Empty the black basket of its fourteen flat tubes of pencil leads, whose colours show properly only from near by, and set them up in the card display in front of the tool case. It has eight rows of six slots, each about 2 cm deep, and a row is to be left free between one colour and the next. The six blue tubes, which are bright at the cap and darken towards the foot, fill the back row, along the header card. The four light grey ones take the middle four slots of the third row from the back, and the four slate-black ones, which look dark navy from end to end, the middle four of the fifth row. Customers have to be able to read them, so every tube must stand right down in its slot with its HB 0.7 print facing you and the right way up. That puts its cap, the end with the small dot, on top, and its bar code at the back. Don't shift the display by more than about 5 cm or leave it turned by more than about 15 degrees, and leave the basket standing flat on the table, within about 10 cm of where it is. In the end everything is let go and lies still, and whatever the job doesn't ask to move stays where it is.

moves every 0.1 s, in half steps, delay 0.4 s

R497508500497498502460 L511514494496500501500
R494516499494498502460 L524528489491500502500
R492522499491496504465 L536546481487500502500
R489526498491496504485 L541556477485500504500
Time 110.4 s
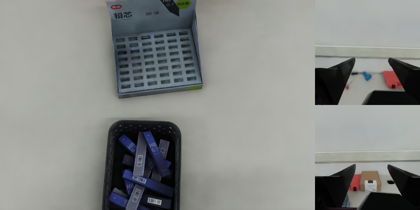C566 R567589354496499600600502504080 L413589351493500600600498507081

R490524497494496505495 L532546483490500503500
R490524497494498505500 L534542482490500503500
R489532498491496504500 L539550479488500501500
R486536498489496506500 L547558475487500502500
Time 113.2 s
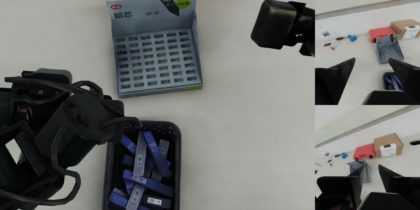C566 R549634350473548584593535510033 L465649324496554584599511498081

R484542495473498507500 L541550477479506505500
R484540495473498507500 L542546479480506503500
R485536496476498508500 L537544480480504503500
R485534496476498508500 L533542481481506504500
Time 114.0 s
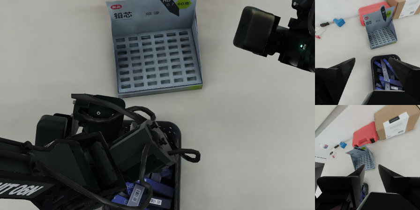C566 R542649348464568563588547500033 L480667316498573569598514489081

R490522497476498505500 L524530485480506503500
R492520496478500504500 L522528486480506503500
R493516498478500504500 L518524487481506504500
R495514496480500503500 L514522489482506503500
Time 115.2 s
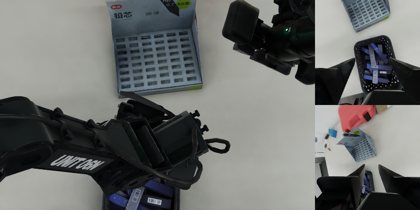C566 R538660346458584533584550481033 L492682309500592540596511474081

R499504498 L502506496
hold
hold
hold
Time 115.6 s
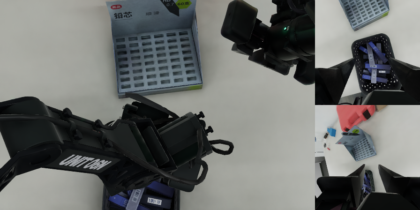C566 R537661346457585532584550480033 L493683308500592538596511473081

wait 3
L508508504493488500460
L512516506486474501460
L519518508482466499461
L514520505481466502481
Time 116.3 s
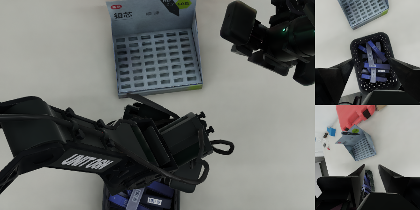C566 R537661346457585532584550480033 L494684308500593537596510473081

L516516505481468502492
L512516506482468503500
L512516506482468503500
L514516505485466504500
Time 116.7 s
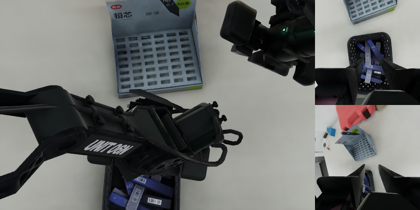C566 R537661346457585532584550480033 L496687309494596528599509488034

L511516504485466506500
L510514503485466506500
L508516501486466508500
L507518502487466510500
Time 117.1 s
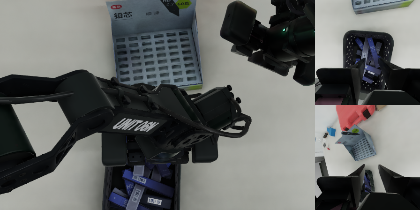C566 R537661346457585532584550480033 L499690310488598514599511510030

L504520502492482506500
L498522501496494501500
L497518500
L497514500
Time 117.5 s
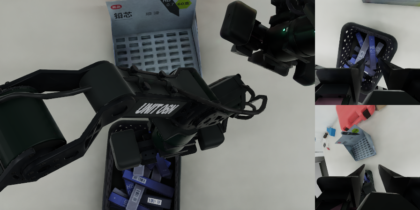C566 R537661346457585532585550480033 L501693311481598501593518531030

L497512500
L497512500
L497510500
L496510498
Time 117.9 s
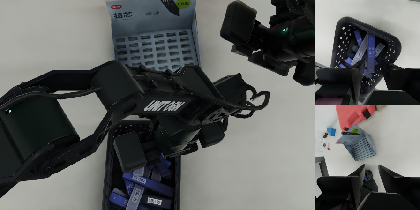C566 R537661346457585532585550480033 L501697311480598498591520535030

L497512500
L497510500
L497506500500500500470
L499502498501500502470
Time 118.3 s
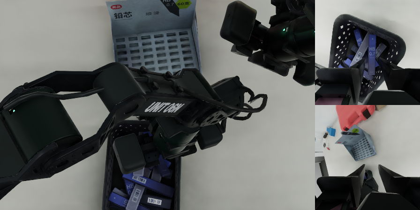C566 R537661346457585532585550480033 L501699311480598497591520536030

L499500498500500500483
L500500500500500500483
L497502500500500500483
hold
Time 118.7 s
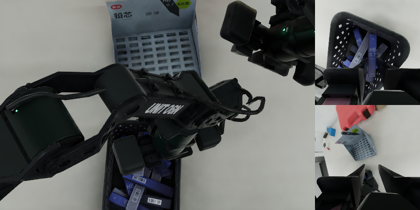C566 R537661346457585532585550480033 L500700311480598497591520536018

hold
hold
hold
R494502499495502504500 L499478498
R491506494492502506500 L500458500
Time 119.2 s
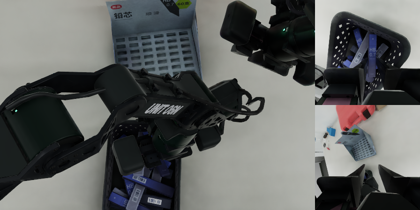C566 R537661346457585532584550480033 L500701311480598498591520536018

R484504495490502510500 L499436506500504500490
R479506495490502513500 L494430509502508499490
R482504496491500512500 L494440512502508499490
R479506495488502514500 L489458516503520498490
R475508496483502518500 L487466520505532496490
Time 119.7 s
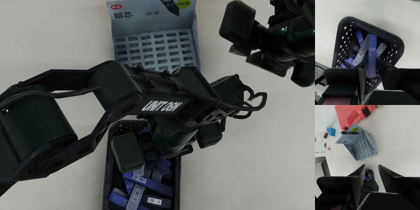C566 R536662346455585529583551478033 L500695311480598498591520535018

R470510493480502520500 L483474518508540497490
R470508493478502521500 L488480517508540497490
R470508490475504521500 L488484517509538498490
R470508493474504522500 L489486516509538498490
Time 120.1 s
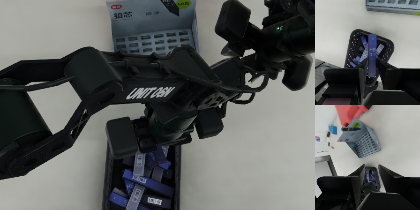C566 R532663345448582523578557473033 L499685314481598501595519526018

R467508489474502522500 L489486518510538500490
R468506491473500520500 L489488516508540501490
R470508487473500520500 L490490517508540501490
R470508487472502519500 L493488518511538502490
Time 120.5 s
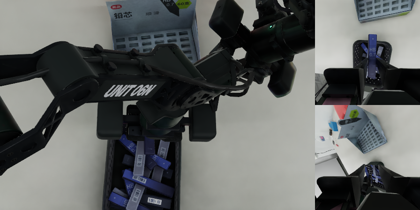C566 R526665343437577512568562461033 L496681317484598511599516500018

R472508486473500517500 L495490516510538503490
R474504489475500516500 L495490516511538504490
R480504490478500514500 L498490517511538504490
R480504490477500512500 L497490520512538506490
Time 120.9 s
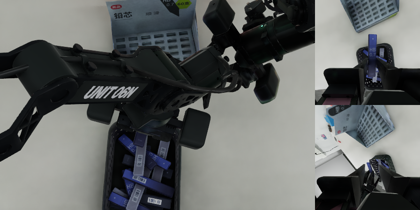C566 R520667341427568499559563449033 L494679320488597520595517474018

R484502492478498511500 L500490517512538506490
R485502494481498512500 L499490516513538508490
R492502496488500507500 L500492510508524504490
R493502498494500502500 L500494510508520504490
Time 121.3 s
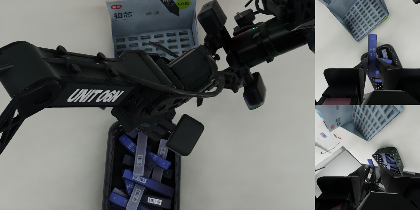C566 R515668339420559489552559438033 L493677323492595529585522451018

R493500500497500502500 L503494510509524506490
R493502498 L500496510509524506490
R495502496 L498494511508522507490
R496502498 L497494510509520506490
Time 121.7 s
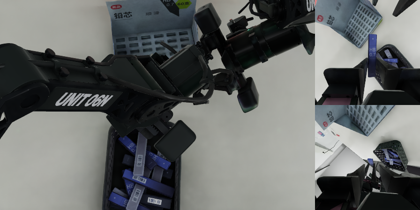C566 R513668338417553483549555432033 L493675326496593536572528436018

R496502498 L498496507506516505490
L501496504504508502490
hold
hold
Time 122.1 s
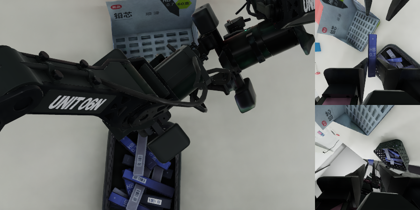C566 R511668337416552482549554432033 L493674328499591542560535427018

hold
hold
hold
R489506498498500497500
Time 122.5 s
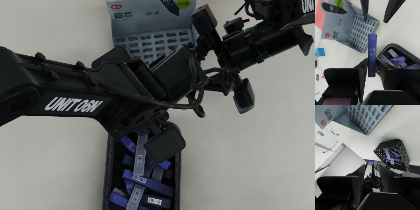C566 R511668337416552482549554432033 L493674328500590544554537425018

R478514494495500494500
R472516493496502495500
R474516492498502497500
R478514494
R481512494
R489508496499498498466
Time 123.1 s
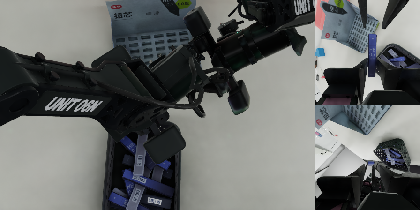C566 R508670337418553481550552431033 L493674328500590544554537425018

R496504498499500498466
R499502498497500500479 L500498500500500500516
R500502497498500501483 L498500501500500500516
R500500500500500500483 L500498500500500500514
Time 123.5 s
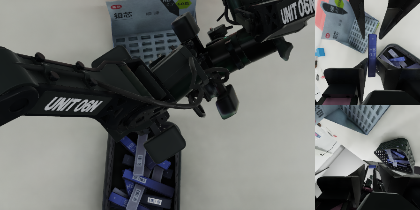C566 R504672336418554481550551430027 L493674329500590544555537425018

R499500498500500500483 L498498497
L500486490
L500476487
R495496514513500498490 L500478483498516507500
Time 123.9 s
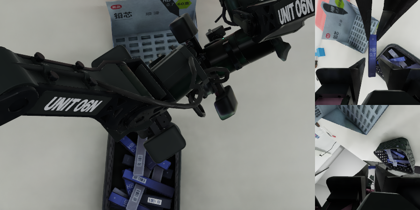C566 R504673336418554481550550430017 L493674329500590544555537425031

R490494530528500494490 L496486478495528516500
R487492542536500491490 L498500477495536521500
R485490546536502488490 L500510480495538521500
R483488548536500488490 L501516484494538519500
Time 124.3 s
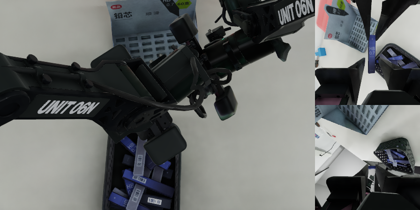C566 R504673336418555481550551430017 L493671327500590544554538424032

R483488545536500488490 L499518486494538519500
R486490545538498487490 L499520486494536519500
R487490542536498485490 L500520487496536518500
R487490542534498485490 L500518490496538518500
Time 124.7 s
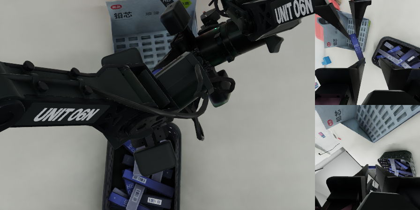C566 R501672344422563494554562443017 L493670323499591541529540413032

R487490542534498485490 L499520488496538518500
R487490542534498482490 L497520490493538518500
R489492538535498479490 L500518490493538518500
R489490538533498481490 L501516492495538516500
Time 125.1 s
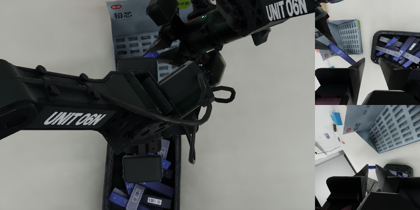C566 R498670352429570510561568460017 L493674320498592539501539408032

R487490537532496479490 L498516491495538516500
R489490536532496479490 L498516491494538515500
R489492533531496477490 L500516493494538515500
R489494533529496476490 L500516493494538515500
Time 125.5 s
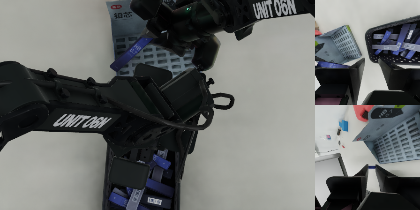C566 R496669359437574523570567475017 L493677319497593536476534409032

R489492533529496476490 L501516494494538515500
R491492532527496475490 L500514493494538515500
R491494529525496474490 L500514493494538515500
R491498529527498473490 L501512494494540515500
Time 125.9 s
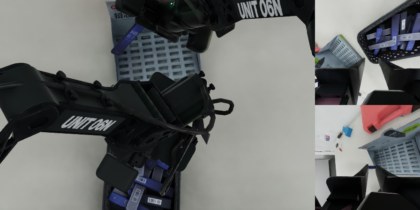C566 R494667367448576539581558493017 L493680317496595532447525419032

R491504524525498474490 L499512496494540515500
R488514521521498477490 L501512494494540512500
R487520520516498481490 L501512494494538512500
R490526513507498490490 L499512496494540512500
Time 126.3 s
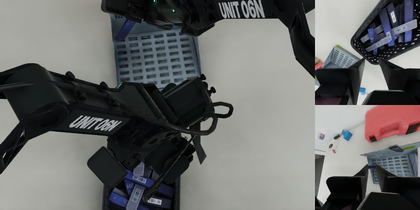C566 R492666373460576551590543506017 L493683316495596529425515436032

R490530507 L499510496492540513500
R495516506 L498508497494524509500
R494514502 L500506497495522506500
R495514504 L502506499495526506500
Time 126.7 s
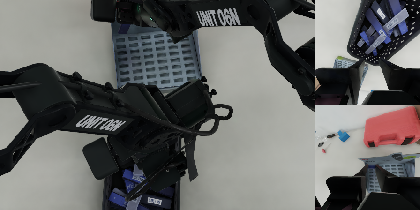C566 R490668376470575559595529512017 L493685315494596527411507455032

R496514501 L502506499495524506500
R494512502 L499506498496522505500
R497510502 L499506498496522505500
R497512502 L499506498495526506500
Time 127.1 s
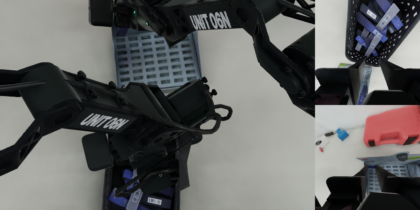C566 R488673377470575560595527513017 L492687314493597524403499476032

R498508501 L499504498496516505500
R497506502 L499506498496516505500
R494506502 L499508498496522505500
R496508501 L500506500496524505500
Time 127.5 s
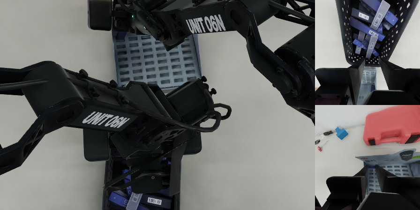C566 R488676377470575559595527513017 L492688314493597522400495493032

R500508500 L499504498498514504500
hold
hold
hold
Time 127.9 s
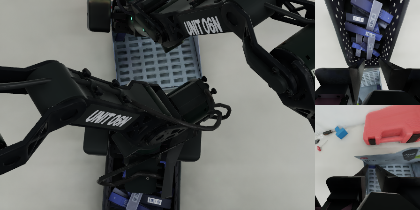C566 R487678377470575559595527513017 L492689314493598520401491507032

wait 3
R498500507499502498490 L498504501498498497500
R498496514 L498508501498496494500
R499500508 L496512498499496488500
R500504503 L497514500498496484500
R500506500 L496516501497494482500
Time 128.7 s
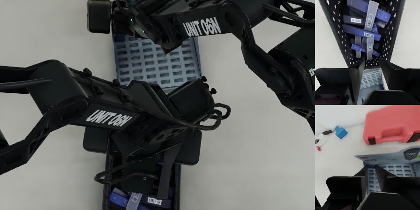C566 R487678377470575560595527513017 L492689313493598520401490511032

R502508499 L498516501496494481500
R500506500 L497516500496494481500
R499506498 L500514500497494480500
R500506500 L502514499497494482500
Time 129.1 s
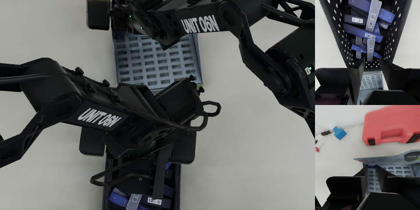C566 R487679379472575560596526512017 L492691313501598518400499508032

R500506500 L502516499496494485500
R500506500 L500518500497498492500
R500504503 L500518500
R502502503 L501514502
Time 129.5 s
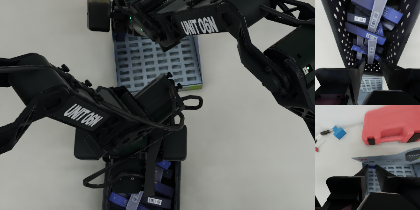C566 R487680379472575560596526512017 L492695314513598516401512503032

R502502503 L501514502
R506502501 L503512500
R504502499 L501512502
R507504500 L502508503
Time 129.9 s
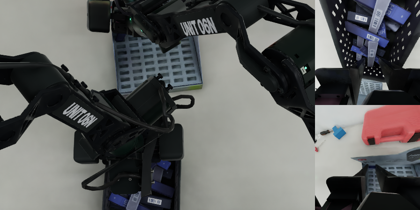C566 R487681379472575560596527512017 L492698314517597515402517501032

R506502501 L503506500
R500502500498500494490 L503504500
R493502500499502488490 L503504500
R490504500499502486490 L501502502502500499467
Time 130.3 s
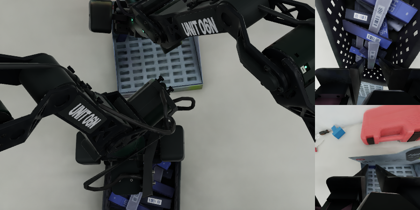C566 R488681379472575560596527512017 L492700314517597515402517501032

R490506500499500486490 L501500502502500499467
R490504500498500487490 L499500498500500500480
R490504500498500487490 L499502498498500501483
R490502500500500490490 L497502500500500500483
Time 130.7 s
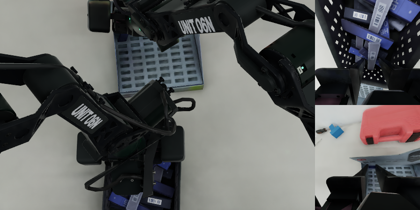C566 R488681380475576559597524511017 L492701314517597515402517501032

R496502501 L500500500500500500483
hold
hold
hold
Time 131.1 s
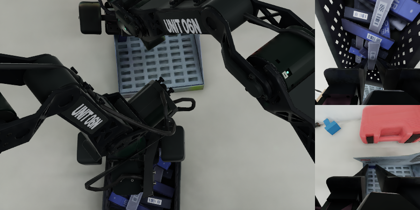C566 R485682380483579559598514511017 L492701314518597515402518501018

hold
hold
hold
hold
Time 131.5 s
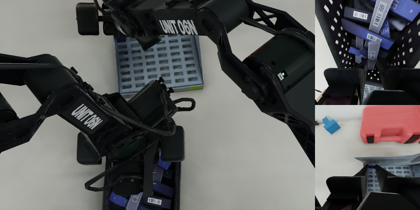C566 R485682380484579559599512511017 L492701314518597515402518501018

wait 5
R486504498498500487490
R474508502497502475490
R474510499498502481490
R488514497500500493490
R500512500
R502510499
R503506500500500500514
R501504502500502500507
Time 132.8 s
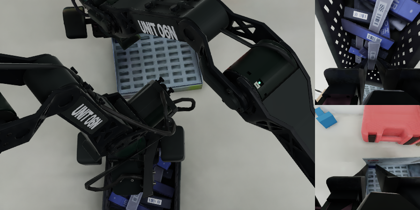C566 R481684379493581558599501511017 L492701314518597515402518501018

R500504500500500500505
R500502497
R501494494
R501484492
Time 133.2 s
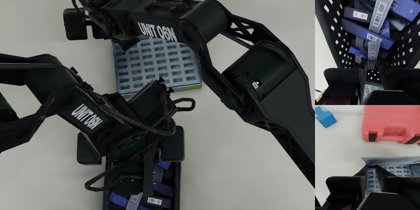C566 R481685380493581558599501511022 L492701314518597515402518501018

R506468481498496501500
R513456473500494503500
R532456476499482508509 L501478502
R552456486497470512509 L500458500
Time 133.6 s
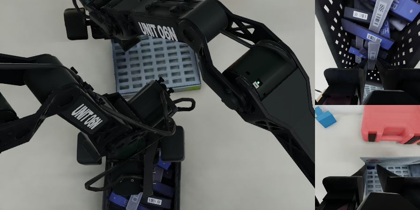C566 R481685379493581558599501511024 L492701314518597515402518501018

R558464494496466515506 L498438504
R553468498500470513500 L496428505
R542478496500478510500 L496436505
R548480494498474511500 L488450517492486496490
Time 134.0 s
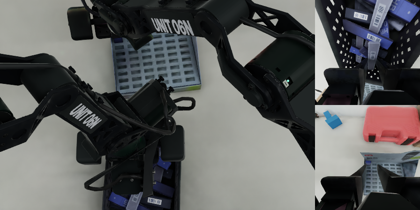C566 R485676375485581556598505519029 L492699314518597515402518501018

R552476493499468516500 L476458525484474492490
R545474484502464519500 L470466527480466493490
R534478472503464518500 L467478519478466494490
R515482456504466519500 L468486517479468495490
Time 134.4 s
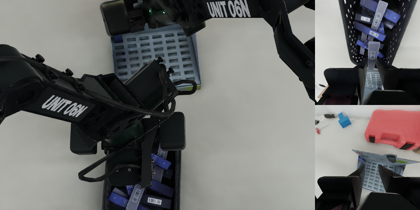C566 R494671374469581551593514535032 L492688315517597515402517500018

R503484450504466519500 L468488517479468495490
R492490446503472518500 L470488517479468495490
R482490446504474515500 L473488517479466495490
R481492452504478515500 L477490519479466498490
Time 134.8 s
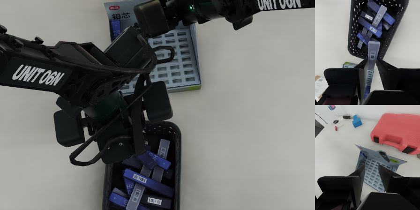C566 R503666372450576542581524554032 L486682319519598506404520479018

R482494456504480512500 L478492521477468499490
R481496457504482512500 L484490522477468499490
R479496458503484510500 L487488527477468499490
R481496464503486510500 L494488529478468501490
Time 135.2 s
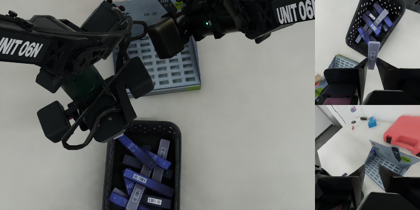C566 R501663361432566531563532571032 L479679323522597495414517452018

R483498468503486510500 L498488534478468501490
R486498471503488510500 L503490535477468502490
R487496472504488509500 L506488535476468505490
R490498473504488509500 L508488534479470505490
